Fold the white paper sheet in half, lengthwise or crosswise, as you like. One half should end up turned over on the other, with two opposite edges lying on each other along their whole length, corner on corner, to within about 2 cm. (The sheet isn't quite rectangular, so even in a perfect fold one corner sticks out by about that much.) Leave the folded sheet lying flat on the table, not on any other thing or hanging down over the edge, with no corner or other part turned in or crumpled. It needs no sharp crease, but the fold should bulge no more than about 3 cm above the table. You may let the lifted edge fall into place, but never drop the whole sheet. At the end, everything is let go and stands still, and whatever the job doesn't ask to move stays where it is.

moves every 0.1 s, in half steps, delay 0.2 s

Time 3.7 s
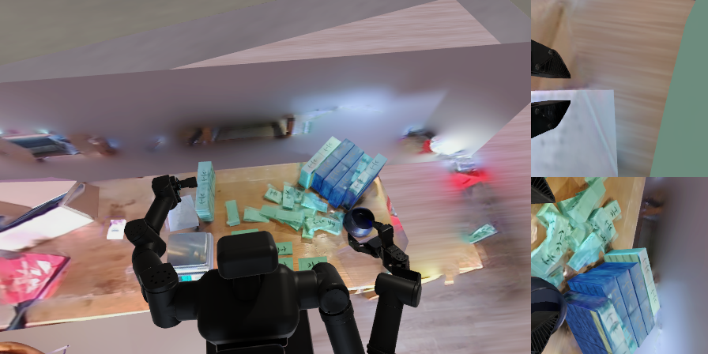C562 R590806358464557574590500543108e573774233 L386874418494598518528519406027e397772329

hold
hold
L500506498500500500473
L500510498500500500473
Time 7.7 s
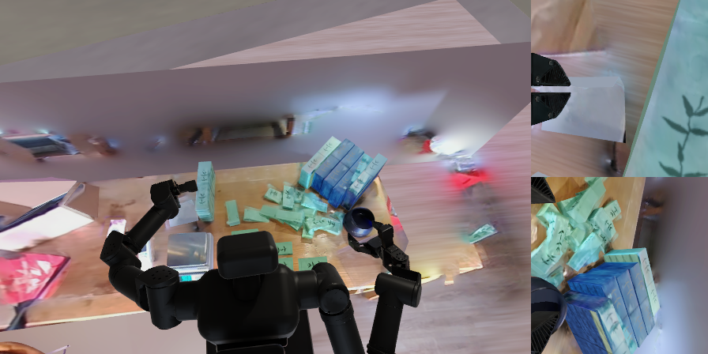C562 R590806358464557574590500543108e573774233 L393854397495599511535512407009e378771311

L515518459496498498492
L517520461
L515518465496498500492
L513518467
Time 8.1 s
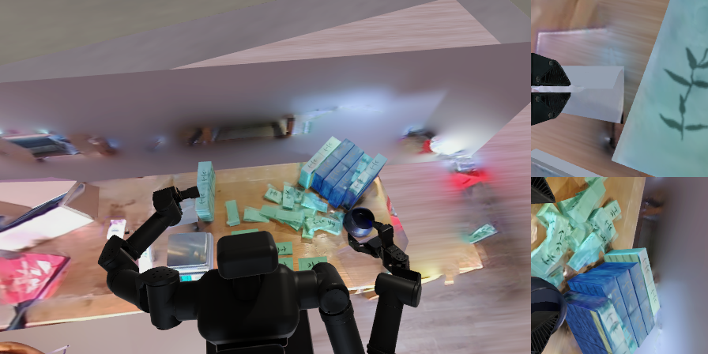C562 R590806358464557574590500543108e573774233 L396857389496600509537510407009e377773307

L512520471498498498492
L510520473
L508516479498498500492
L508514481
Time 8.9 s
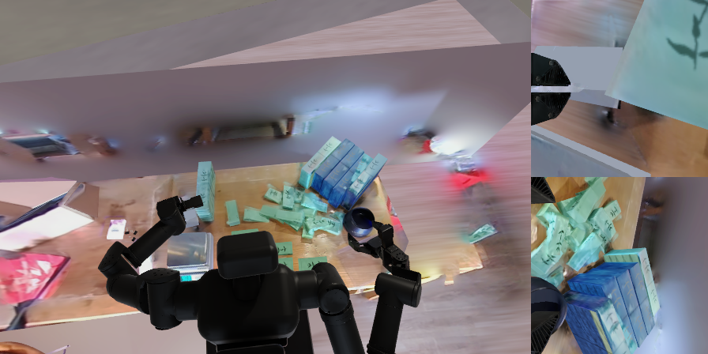C562 R590806358464557574590500543108e573774233 L400863380497600507539507408009e377775303

hold
hold
L500502500500500500518
L500502504500500500518
L498496506500500500515
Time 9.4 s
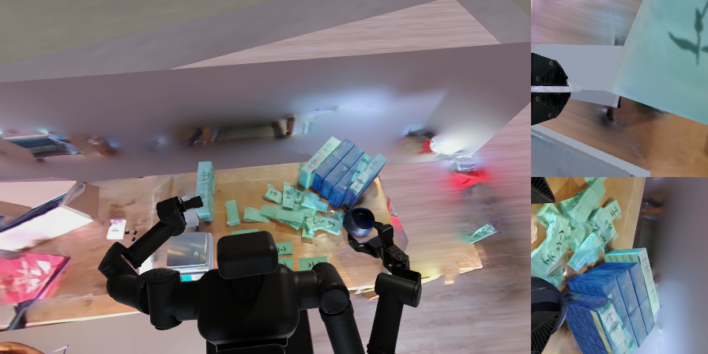C562 R590806358464557574590500543108e573774233 L399863380497600507539507408010e377775303

L497490508500500500506
L489466507
L482446505
L465428505
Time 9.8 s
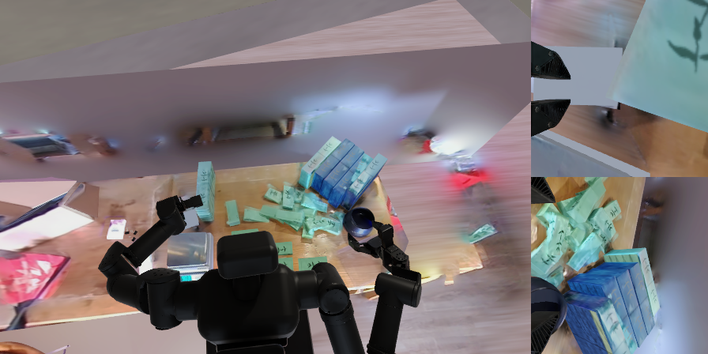C562 R590806358464557574590500543108e573774233 L399860380498600505539506408025e375773303

L456420501
L454430498
L460442497
L474464496
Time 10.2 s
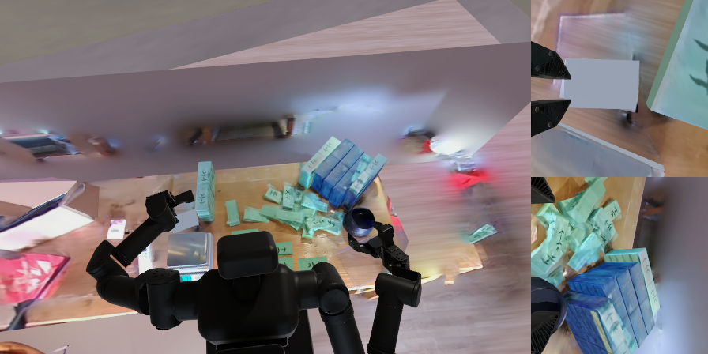C562 R590806358464557574590500543108e573774233 L390846380497600506539507408025e370767301

L484478497
L496492496
hold
hold
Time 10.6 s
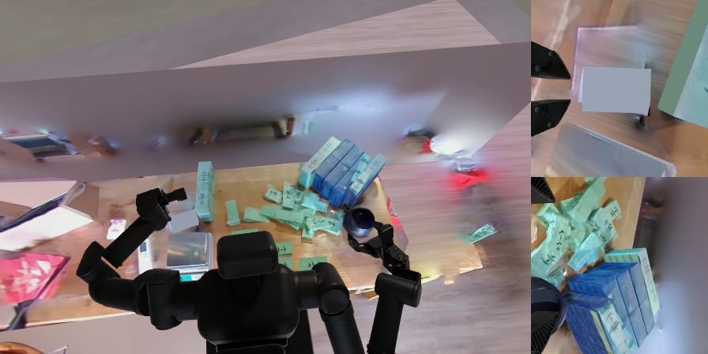C562 R590806358464557574590500543108e573774233 L386841380497600507539507408025e367763299

hold
hold
hold
hold
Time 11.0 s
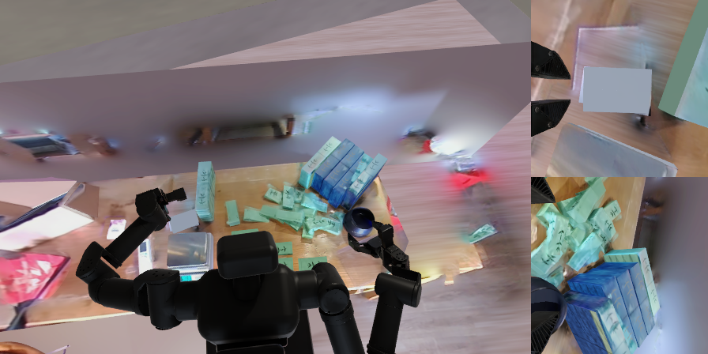C562 R590806358464557574590500543108e573774233 L386841379497600507539507408025e367763298

hold
hold
hold
hold
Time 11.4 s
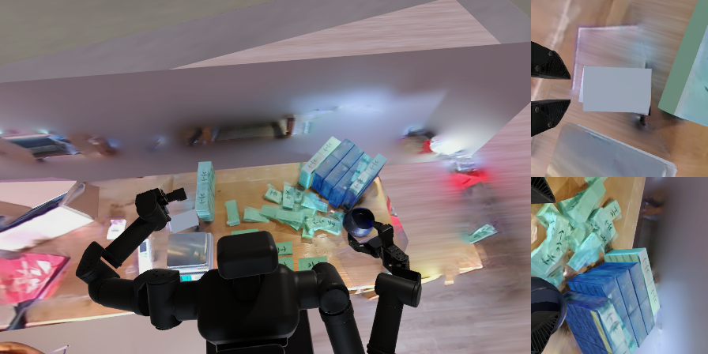C562 R590806358464557574590500543108e573774233 L387841379497600506539507408025e367763298

hold
hold
hold
hold
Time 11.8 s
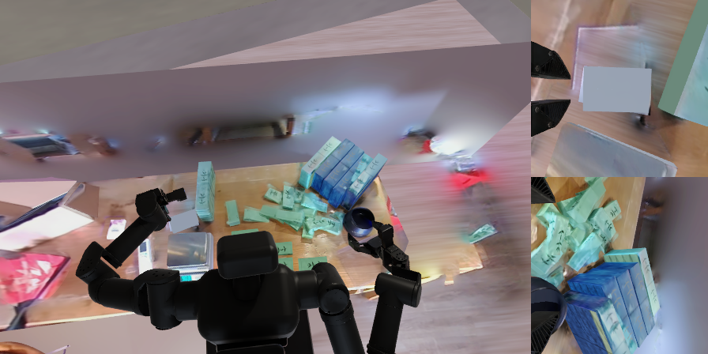C562 R590806358464557574590500543108e573774233 L387841379497600506539507408025e367763298

done
